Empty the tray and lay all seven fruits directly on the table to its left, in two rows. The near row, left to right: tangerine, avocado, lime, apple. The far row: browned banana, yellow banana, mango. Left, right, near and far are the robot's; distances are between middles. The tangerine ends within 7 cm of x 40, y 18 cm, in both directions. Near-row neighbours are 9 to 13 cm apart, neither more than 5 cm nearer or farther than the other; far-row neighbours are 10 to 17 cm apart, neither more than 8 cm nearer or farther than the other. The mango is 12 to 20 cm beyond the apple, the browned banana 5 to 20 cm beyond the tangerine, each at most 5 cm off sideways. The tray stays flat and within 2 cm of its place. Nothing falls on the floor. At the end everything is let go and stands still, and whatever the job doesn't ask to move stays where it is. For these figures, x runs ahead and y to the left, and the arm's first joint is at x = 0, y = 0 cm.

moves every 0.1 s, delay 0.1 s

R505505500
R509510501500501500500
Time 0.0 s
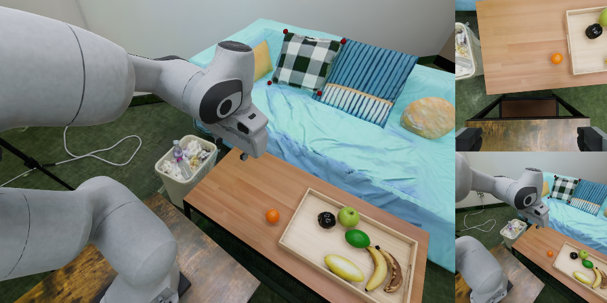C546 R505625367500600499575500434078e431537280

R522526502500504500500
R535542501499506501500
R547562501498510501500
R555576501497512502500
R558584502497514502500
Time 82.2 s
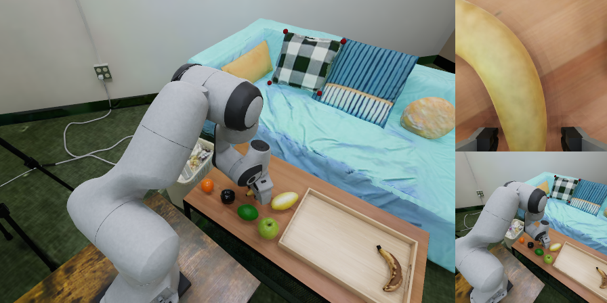C546 R533725401501600500541500409052e494575362

R504447497
R522440483499495500505
R538439470499490500505
R556454456498483499500
R567469446497479498500
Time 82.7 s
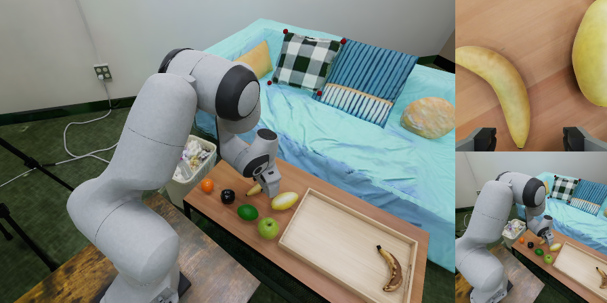C546 R540709398502600500544499410055e492566356

R574486442497475497500
R575496443496473497500
R576502448496470497500
R579504453496469496500
R581507456496467496500
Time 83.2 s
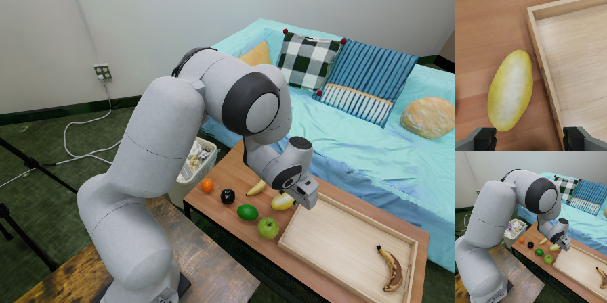C546 R568700374508600497570493429055e502562341

R583511457496466496500
R584514457496466496500
R585515457497466496500
R586515456497467496500
R586515455497467496500
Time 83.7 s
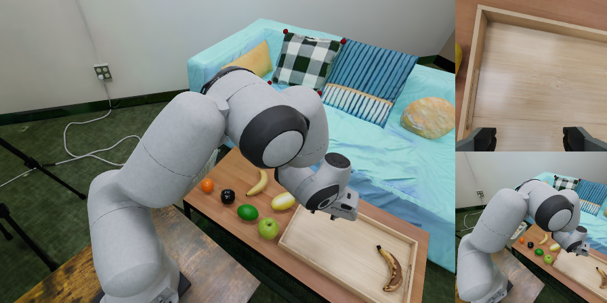C546 R596699356516599497591484461055e514567329

R587514455497469496500
R587514455497470496500
R588514454497472496500
R589515453497473496500
R585517455498477496500
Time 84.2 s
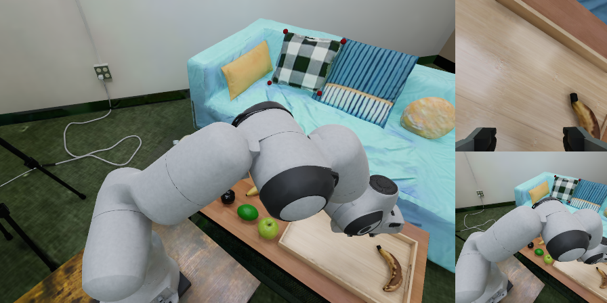C546 R623699338521598499598479496055e525579315

R580518457499481496500
R564520467499486497500
R550520475500490498500
R533517485500494498500
R522513491500496498500
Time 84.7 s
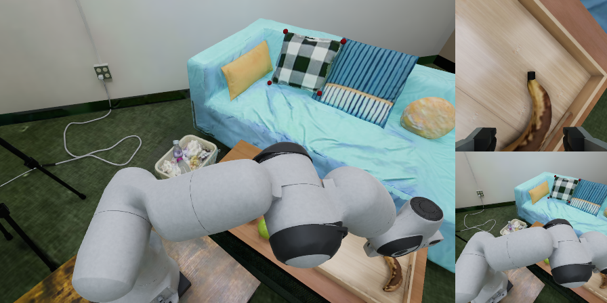C546 R642703327523597502597477512055e531594307

R515510493500497499500
R511507492499497499500
R510506491499497499500
R510506491499497499500
R509506492
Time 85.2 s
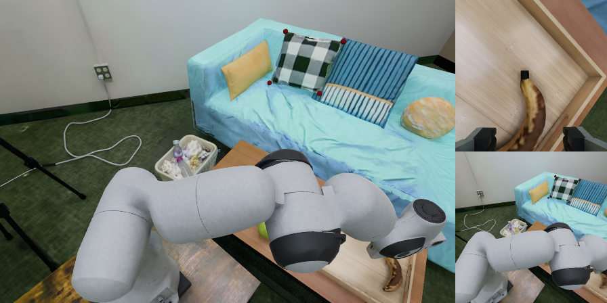C546 R644704327523597502596477514055e532599306

R508504493
R507501495
R504498499
R501497502
R499497503
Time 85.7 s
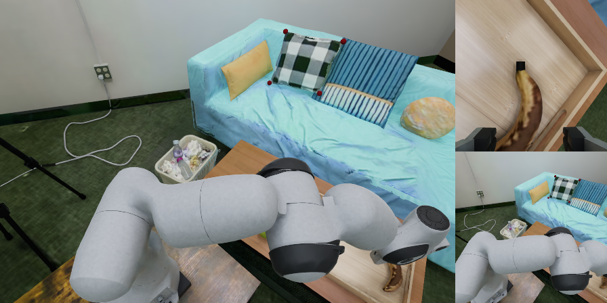C546 R647706325524597503596476514055e532602305

R498498503
R498499501
R498499500
R498499500
R498499500
R498499500
R498499500
R498499500
R498499499
R498499499
R498499498
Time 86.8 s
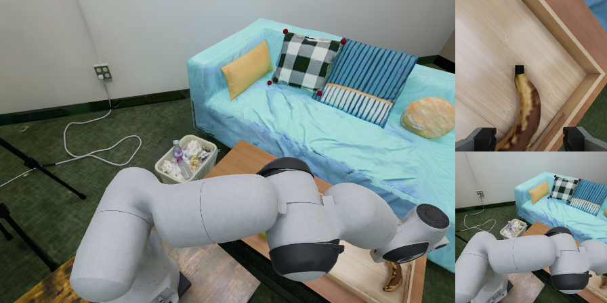C546 R647705326524597503596476515055e532602305

R498498499
R498498499
R498498500
R498499500
hold
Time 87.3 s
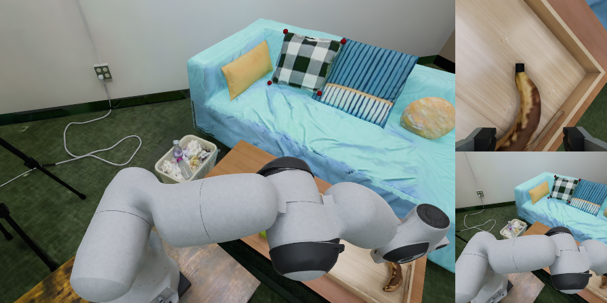C546 R646705325524597502596476515055e532602305

hold
hold
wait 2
R505506504
R509512507501501498500
R514528507501501497500
